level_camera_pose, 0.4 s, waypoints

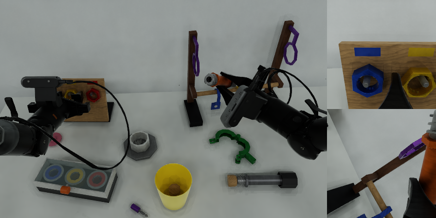R 122 414 492, -59 1 81, 47 -81 35, 22. L -265 481 530, 4 36 93, 100 -1 -4, 49. Camera 579, -3 71 70, 100 4 0
R531604373441501581547419535022 L434620383504536593600499496049

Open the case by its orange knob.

R531604373441501581547419535000 L437619358501558582600505496045
